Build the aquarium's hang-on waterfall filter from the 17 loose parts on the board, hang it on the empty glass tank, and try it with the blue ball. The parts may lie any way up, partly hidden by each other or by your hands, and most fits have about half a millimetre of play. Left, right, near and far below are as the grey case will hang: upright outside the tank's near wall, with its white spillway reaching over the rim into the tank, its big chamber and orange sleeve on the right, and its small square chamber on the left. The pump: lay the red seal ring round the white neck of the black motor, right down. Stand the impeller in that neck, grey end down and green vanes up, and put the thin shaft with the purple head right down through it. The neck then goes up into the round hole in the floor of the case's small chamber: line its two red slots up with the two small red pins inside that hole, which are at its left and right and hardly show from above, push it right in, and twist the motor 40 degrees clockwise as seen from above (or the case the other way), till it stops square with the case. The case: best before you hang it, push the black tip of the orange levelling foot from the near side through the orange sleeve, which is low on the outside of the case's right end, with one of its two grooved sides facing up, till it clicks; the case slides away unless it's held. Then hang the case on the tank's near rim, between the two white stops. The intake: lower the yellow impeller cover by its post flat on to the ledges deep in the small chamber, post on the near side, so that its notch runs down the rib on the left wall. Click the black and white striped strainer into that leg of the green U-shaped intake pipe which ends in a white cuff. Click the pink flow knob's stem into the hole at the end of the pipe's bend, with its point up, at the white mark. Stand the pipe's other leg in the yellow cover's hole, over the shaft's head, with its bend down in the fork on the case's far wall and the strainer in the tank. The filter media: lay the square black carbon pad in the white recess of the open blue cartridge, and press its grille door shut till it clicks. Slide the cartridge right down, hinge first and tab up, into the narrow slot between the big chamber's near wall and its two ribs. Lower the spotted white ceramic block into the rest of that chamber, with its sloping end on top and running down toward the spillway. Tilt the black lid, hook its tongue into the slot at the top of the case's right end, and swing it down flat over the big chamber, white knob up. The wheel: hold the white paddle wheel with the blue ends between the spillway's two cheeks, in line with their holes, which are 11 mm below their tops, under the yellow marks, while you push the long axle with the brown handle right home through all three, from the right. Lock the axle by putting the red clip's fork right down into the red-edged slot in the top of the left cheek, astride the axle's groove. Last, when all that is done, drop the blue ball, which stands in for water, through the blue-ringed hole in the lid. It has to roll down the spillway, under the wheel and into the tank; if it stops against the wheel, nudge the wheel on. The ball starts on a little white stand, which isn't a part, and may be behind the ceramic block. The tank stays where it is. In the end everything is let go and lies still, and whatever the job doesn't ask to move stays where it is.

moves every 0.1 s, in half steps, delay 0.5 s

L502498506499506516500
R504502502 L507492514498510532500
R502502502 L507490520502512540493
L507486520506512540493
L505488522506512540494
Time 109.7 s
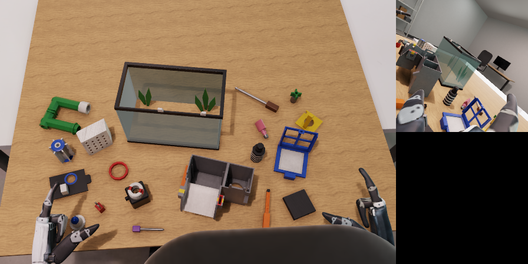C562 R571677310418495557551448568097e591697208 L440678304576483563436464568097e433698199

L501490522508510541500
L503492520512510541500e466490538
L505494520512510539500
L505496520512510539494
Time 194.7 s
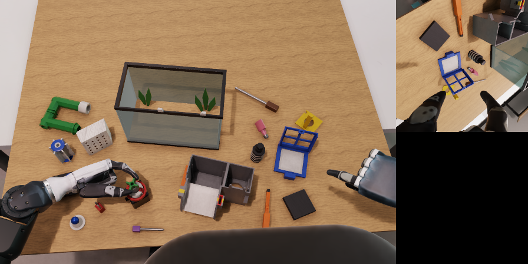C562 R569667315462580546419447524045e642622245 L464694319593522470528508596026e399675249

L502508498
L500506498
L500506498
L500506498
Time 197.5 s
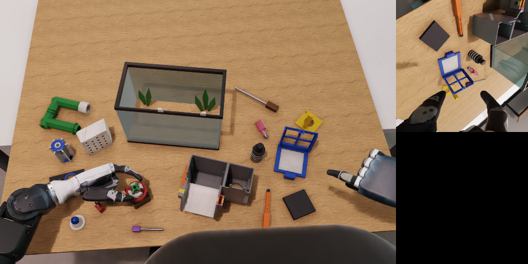C562 R569667315462580546419447524046e642622245 L465697318592523469529510595041e399675249

L465518446508488529500
L469526446508488533494
L475532454506486532494
L488538465506488532494
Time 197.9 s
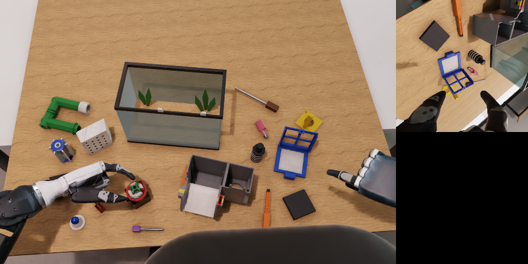C562 R569667315462580546419447524046e642622245 L462686313591532474525508596041e392668243

L498544474506490530500e487476483
L507548482508490529500e494488498
L509548487506492526500
L513532491505496516500
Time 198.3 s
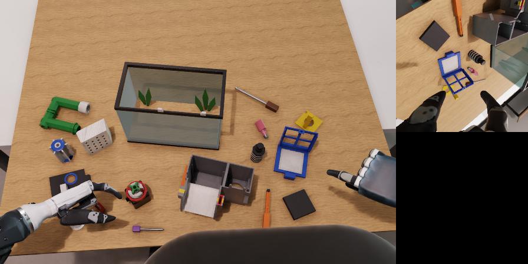C562 R569667315462580546419447524046e642622245 L456690305584551484515507599038e386662232

L508522494505498516500
L502516502505498516500e486404597
L500508508507500516500
L503500514507502512500
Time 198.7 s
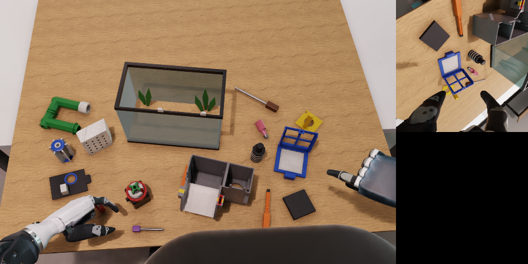C562 R569667315462580546419447524046e642622245 L455700301572569495505503600033e383657230

L507498514506502508500
L507502510506500506500
L510506507506500506500
L510508505504498506500
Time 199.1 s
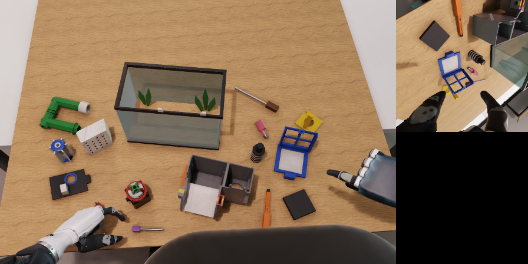C562 R569667315462580546419447524046e642622245 L456707298565576498500502600033e381644242

L510502505
L510496505
L504496504
hold
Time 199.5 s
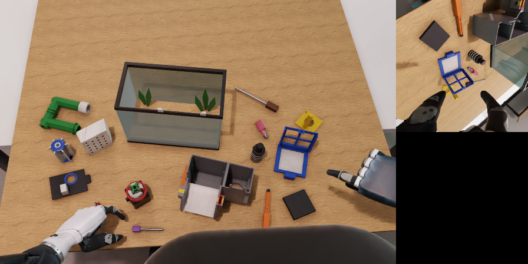C562 R569667315462580546419447524046e642622245 L456709299560580501499499600033e383637253

hold
hold
hold
hold
